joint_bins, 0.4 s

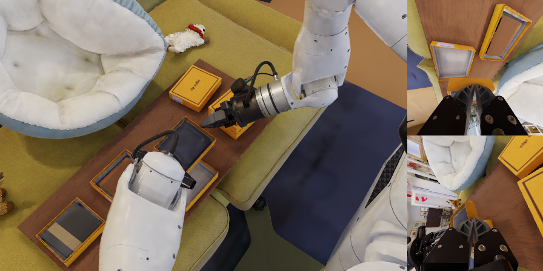R joints 17 -82 -102 -111 -148 -14 71, 457 -117 126, 67 58 -47, -15 -51 -85, 0. L joints 14 -38 9 -108 135 -34 15, 462 24 142, 38 -49 -78, 93 22 31, 0. Camera 114 362 974, 32 -45 -83, -81 -59 0

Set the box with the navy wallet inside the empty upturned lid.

127 132 143 117 128 106 122 0 127 147 133 115 137 134 132 0
